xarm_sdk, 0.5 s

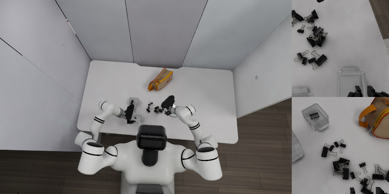R 316 -131 108, 27 17 -95, 72 -69 8, 44. L 244 110 64, -3 -42 -90, -99 16 -4, 17. Camera 15 12 1276, 32 2 -95, 4 -100 0
right.set_servo_cartesian([316.5, -131.0, 108.2, 175.2, -18.2, 48.0])
right.set_gripper_position(604)
left.set_servo_cartesian([244.1, 110.3, 63.5, -177.6, -25.1, -100.4])
left.set_gripper_position(233)

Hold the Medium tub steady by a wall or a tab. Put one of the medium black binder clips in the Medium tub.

right.set_servo_cartesian([323.4, -109.8, 101.3, 173.4, -14.9, 62.9])
right.set_gripper_position(600)
left.set_servo_cartesian([301.6, 146.0, 80.9, -176.9, -21.3, -101.0])
left.set_gripper_position(786)
